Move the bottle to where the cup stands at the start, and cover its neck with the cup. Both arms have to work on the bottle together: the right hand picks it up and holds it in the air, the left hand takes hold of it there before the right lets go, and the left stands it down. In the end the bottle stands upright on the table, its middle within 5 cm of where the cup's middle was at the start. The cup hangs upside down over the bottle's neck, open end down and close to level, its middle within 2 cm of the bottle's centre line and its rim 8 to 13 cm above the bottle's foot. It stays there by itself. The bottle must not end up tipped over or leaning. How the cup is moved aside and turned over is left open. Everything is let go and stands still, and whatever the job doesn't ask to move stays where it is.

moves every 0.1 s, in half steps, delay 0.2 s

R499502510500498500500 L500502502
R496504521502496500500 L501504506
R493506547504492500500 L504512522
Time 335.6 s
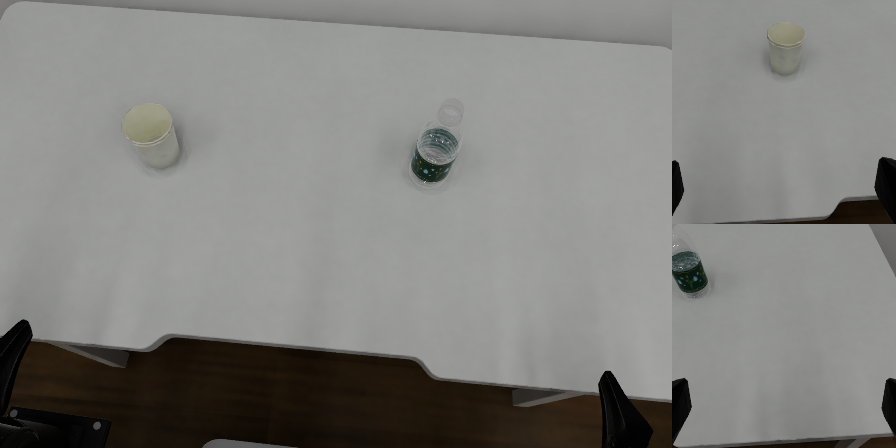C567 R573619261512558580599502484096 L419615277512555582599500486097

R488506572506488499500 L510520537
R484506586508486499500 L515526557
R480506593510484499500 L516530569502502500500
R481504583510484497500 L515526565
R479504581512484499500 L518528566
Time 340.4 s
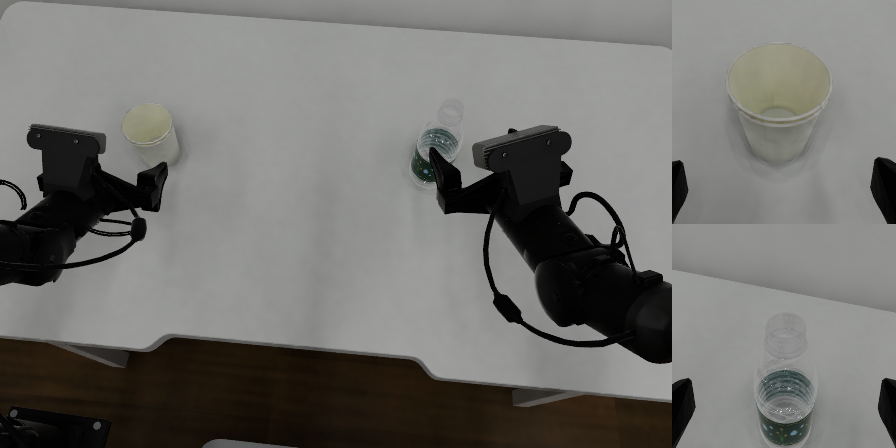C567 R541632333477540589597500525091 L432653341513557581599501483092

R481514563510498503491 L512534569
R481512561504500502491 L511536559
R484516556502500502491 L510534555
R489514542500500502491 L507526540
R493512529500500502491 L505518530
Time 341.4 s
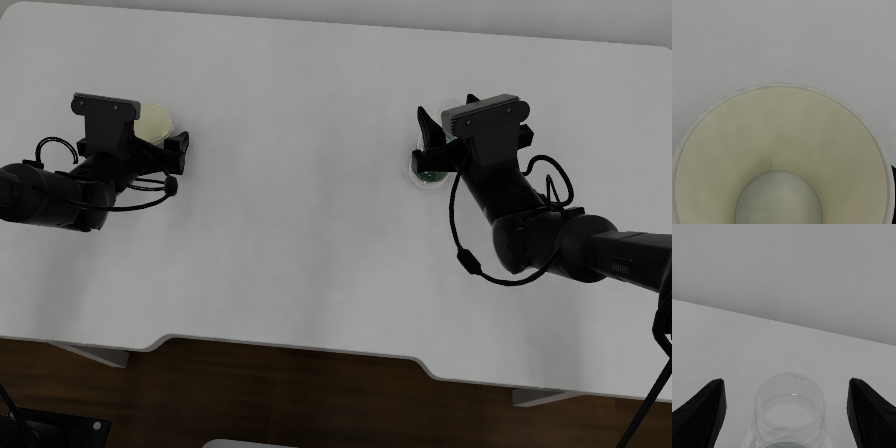C567 R536637350475530592596499526058 L435663359513557581599501483084

R502506498496500500491 L500502500498500500491
R500504498498500500491 L500502500498500502491
R500504498498500500491 L500502498498500502491
R500504498498500500491 L500502498498500500491
R500504498498500500491 L500502498498500500491
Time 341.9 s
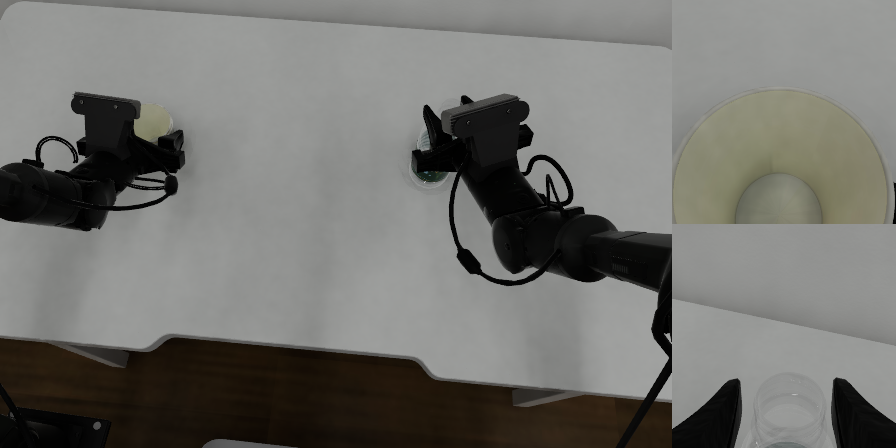C567 R536637350475530592596499526044 L435663360513556581599501483069

R500502498498500500491 L500502498498500500495
R500502498498500500491 L500502498500500500495
R500502498498500500491 L500502498500500500495
R502504498498500500495 L500502498500500500506
R502502498498500500495
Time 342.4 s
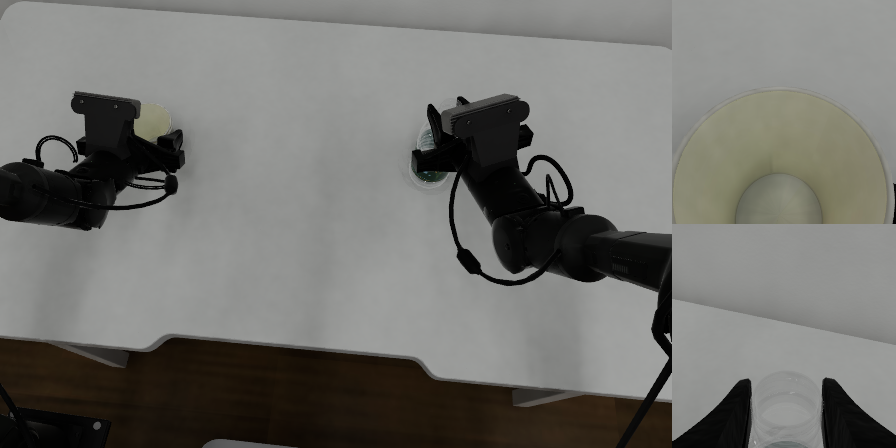C567 R536637350475530592597499526033 L435663360513557581599501483067

R500494498498500500495 L500490498
R500488498498500500505 L500480498
R500472498 L516464496500504500500
R502456498502498500500 L532450496502506500500
R503446494504494500500 L560456495502514500500
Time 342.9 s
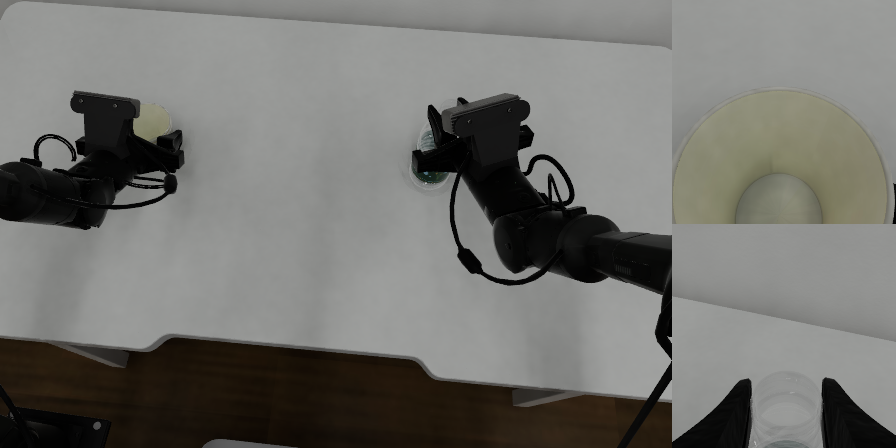C567 R536637349475532591597500526033 L435662359513558581599501483067

R503438494508492501500 L578466497504518500500
R504434498512494503500 L574476498504516500500
R507440493515492504500 L578480497504518500500
R509448489512490503500 L582482499504518498500
R509452487512488503500 L582482499506518497500
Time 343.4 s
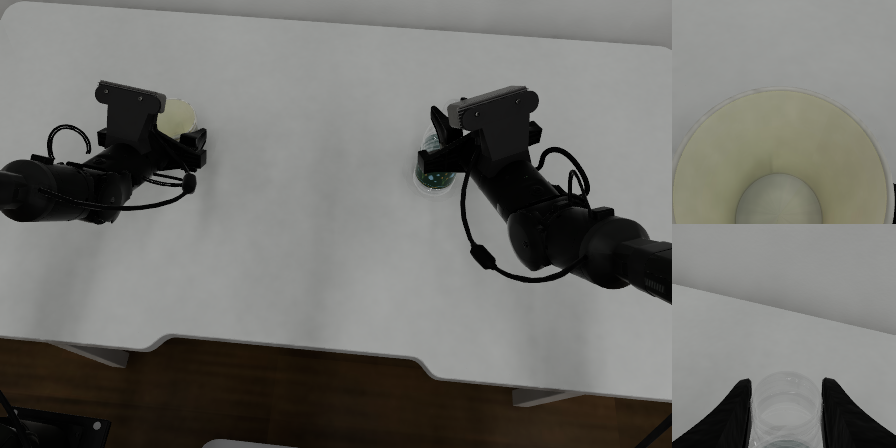C567 R537634347472537589595500530033 L447658357521559578596502474067

R506454485512488503500 L586486498504518498500
R506452485513486505500 L586490496504520500500
R506454485513488505500 L584494496502518500500
R506452483513486505500 L586494496502520500500
R504452483515486504500 L588494496502520500500
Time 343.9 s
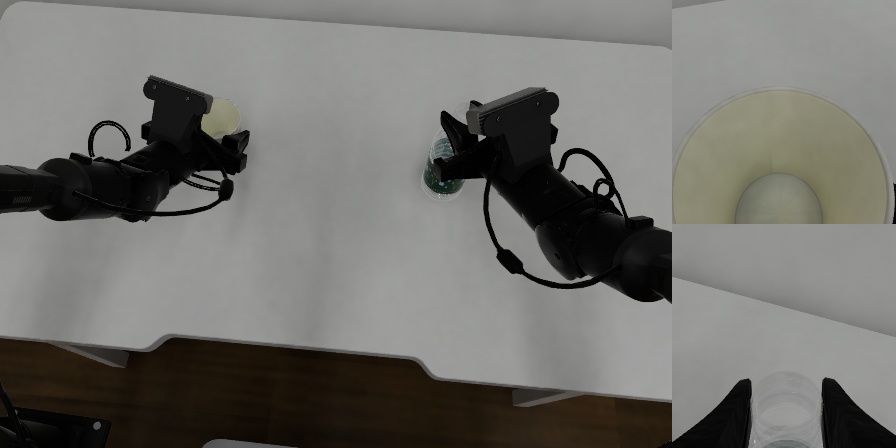C567 R538631343466537587593500536033 L462656356530558576593501462067

R504452483515486504500 L584494494502518500500
R502450482515484506500 L588496494502520500500
R500446480515482506500 L590498494502520500500
R498448482515484506500 L576498495502518498500
R497448478515482506500 L560510495502514498500
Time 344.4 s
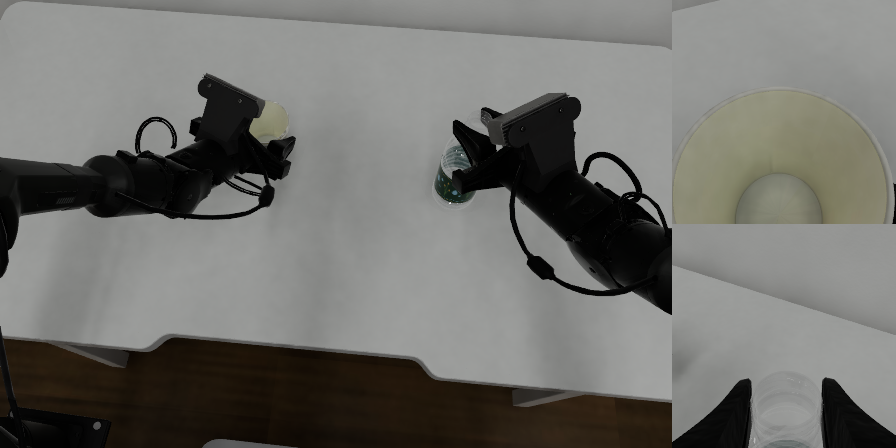C567 R541629339460538584590500543033 L479656355540558571587501450067

R499450474513480509500 L548522497502512498500
R501450474513480509500 L532532498502506500500
R497452474511480509500 L520530502504504498500
R494456479511482507500 L513516507506502497500
R492460483511486507500 L509504509507500495500
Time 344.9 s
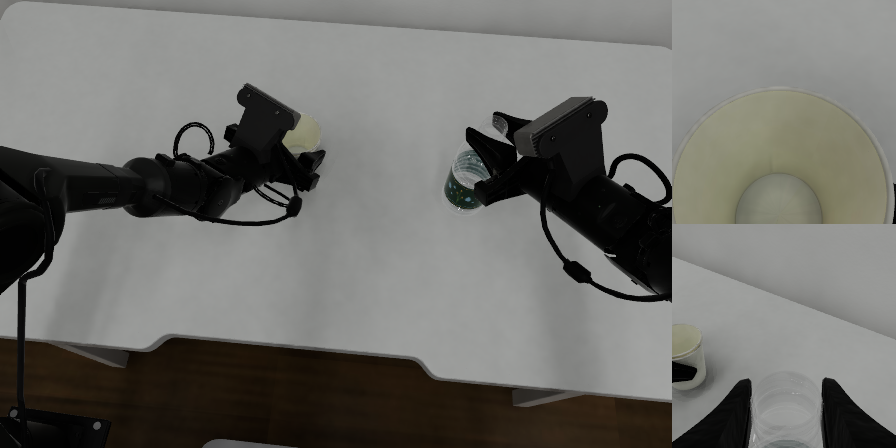C567 R543625334451536580585500552033 L490662352546560566581501442067

R491462491511490507500 L507500507506500497530
R491464495511494507500 L506500503504502498530
R492466499511494507500 L504498504504502498519
R492468499511494507500 L507494505
R492468499511494507500 L505492506
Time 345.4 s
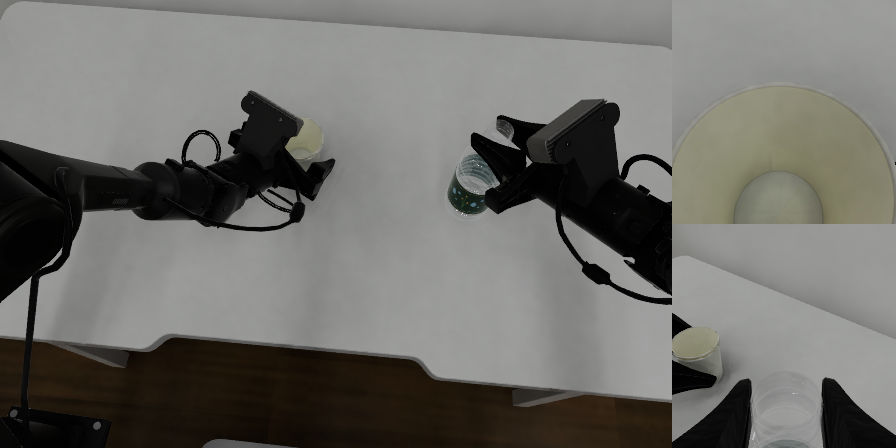C567 R544623331447536577583501556033 L491664353546559566581501442094

R490468499511496507500 L505492506
R492472501509496505500 L505492506
R496480500506498503500 L498490496
R498488502 L491486489
R494492501 L481474472
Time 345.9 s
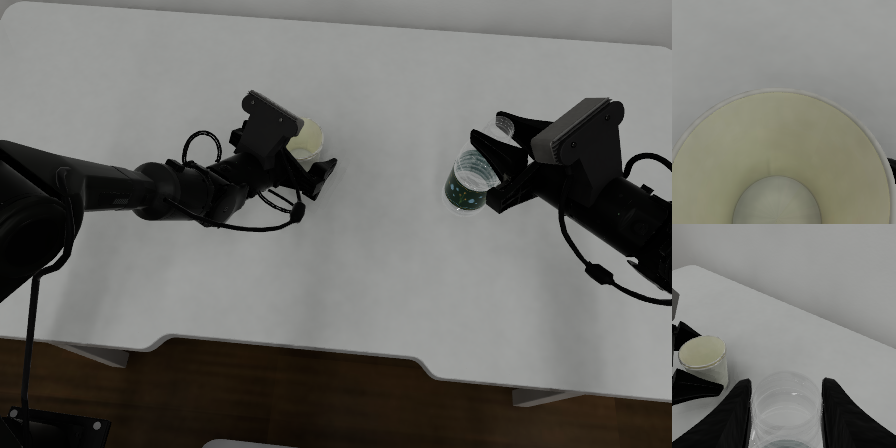C567 R543621331445532577582501558033 L491664353547558567581501441096

R490496497502498500500 L471462459
R475498491500492500500 L472450445502504498500
R462502482500488500500 L476444434504510496500
R464502484500490500500 L486456449504510496500
R455502477500486498500 L498458444504518496500
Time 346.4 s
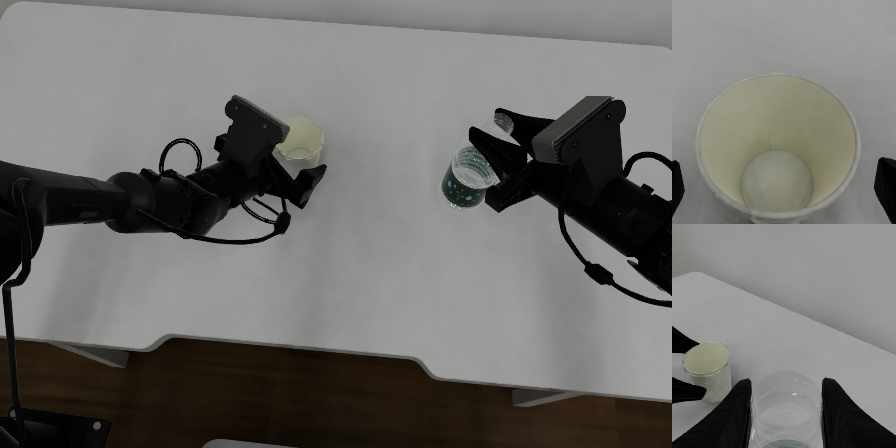C567 R541619330443530577581501559033 L487658346548557566580501441096

R446506470498484498500 L507456437505524493500
R455508475498486498500 L508464445504522496500
R450510471498486498500 L512462442505526493500
R446510470498486498500 L517458436507530491500
R455510473498488498500 L514462444505526491500
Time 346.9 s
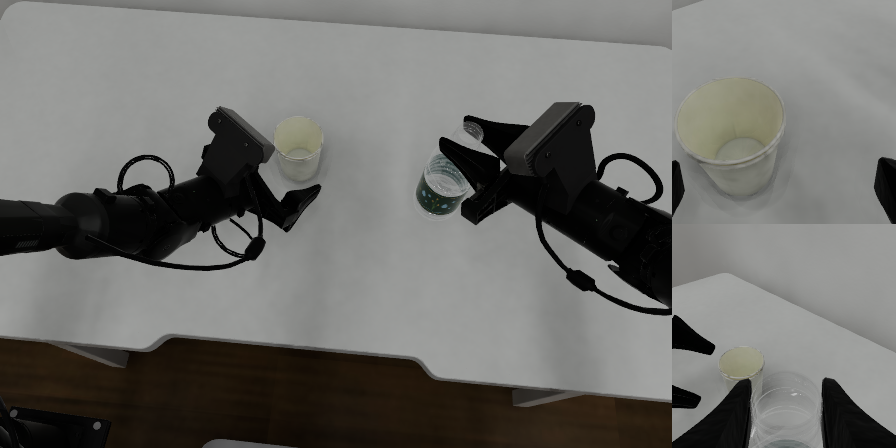C567 R532618326436529571575501566033 L487650336559553561572500430096

R453510473498488498500 L515460442505528491500
R451512473498486496500 L515458436505530491500
R459512478498490496500 L512464446505524493500
R459512477498488496500 L512466442505526493500
R461514478498490496500 L512466444505524493500
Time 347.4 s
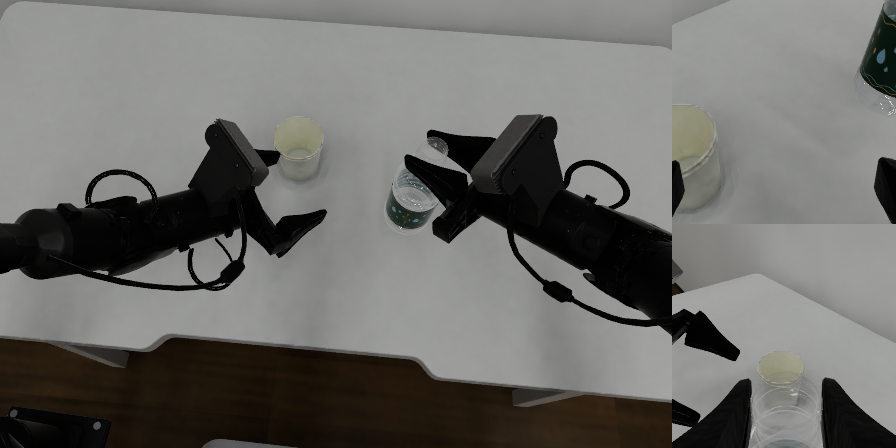C567 R523618322430528565568501573033 L491642325572548551558499419096

R461514478498490496500 L512466444505524491500
R474514485498494496500 L508476463504516496500
R479516488495496494500 L505480469502514496500
R481516490495496494500 L503482471502512496500
R481516490495496494500 L503482470502512496500
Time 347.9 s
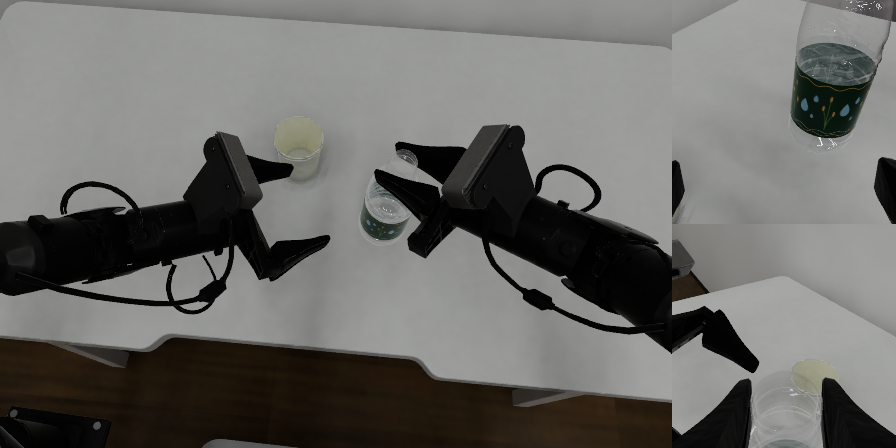C567 R514617317424528559561501579033 L494635315582542539543500410096

R483514492 L503484473502510496500
R485512494498498496500 L501488478502508498500
R489512495 L500490484502506498500
R490512497498498496500 L500492484502506498500
R490514497 L500490482502506498500
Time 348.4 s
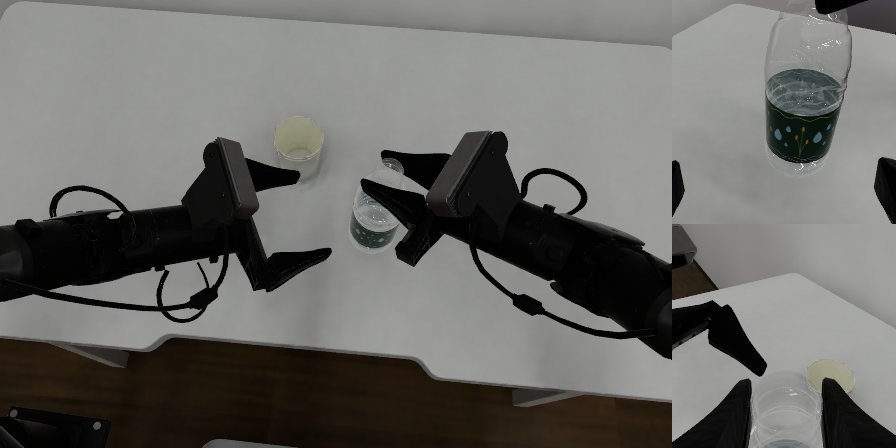C567 R511618315422529556558501581033 L495632310586539533536500407096

R489514495498498496500 L500490482502508498500
R492514497 L500492486
R496514500 L499494490
R498514502 L497496494
R498514502 L496496498
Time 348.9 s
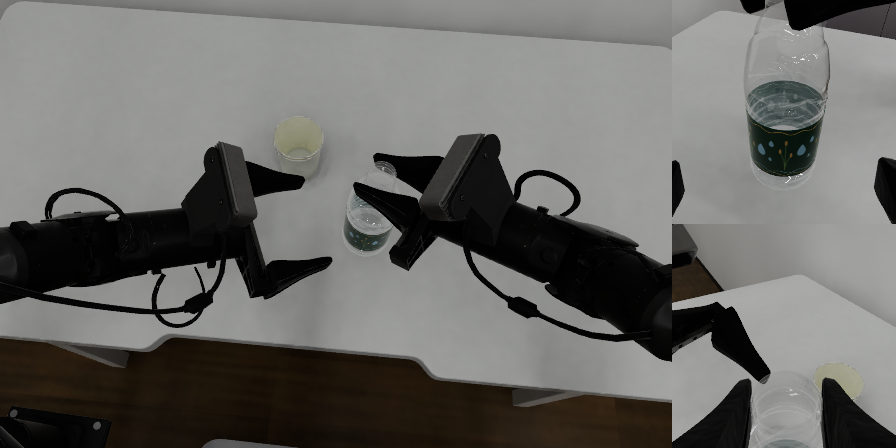C567 R509617314421528555557501582033 L496631308588538529531501405096

R498514502 L496498498
R498514502 L496498498
R500512502
R500508502
R500504502
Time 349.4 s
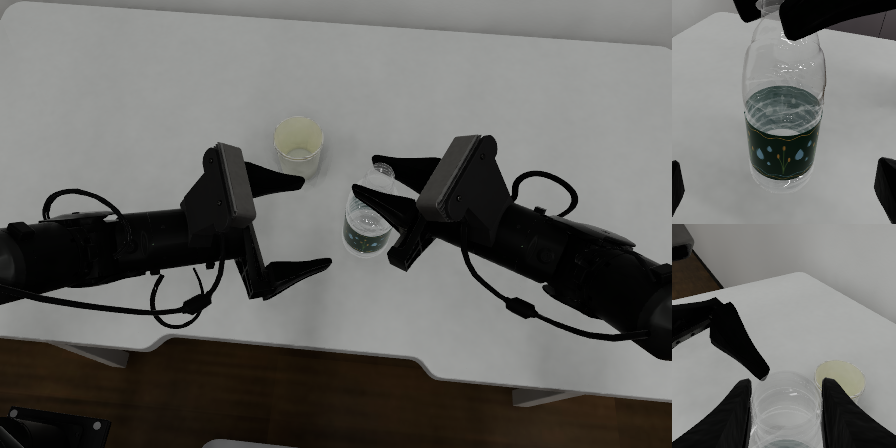C567 R509618314421529554557501582033 L496631307588538528530501405096

hold
hold
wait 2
L513504505500500500495
L527508509500500500495
L548516517500498500491
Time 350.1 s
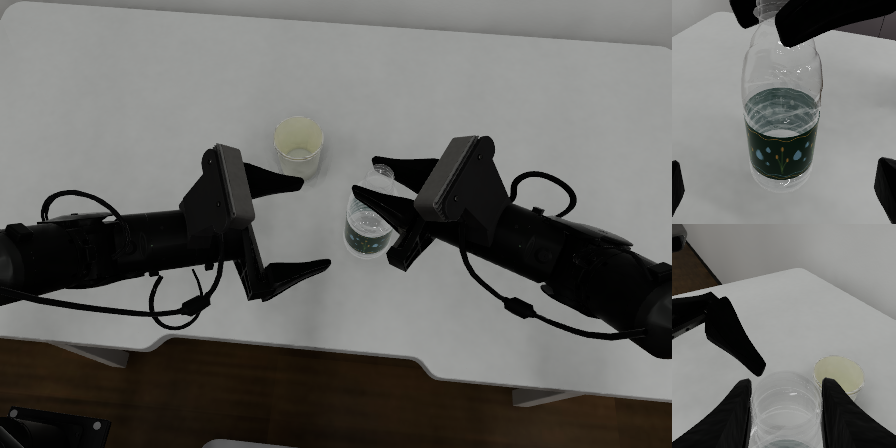C567 R509619314422531554557501582033 L496631307588538529531501405095

L563524523500498502491
L567530526500498502492
L565532527
L561530523
L557528522
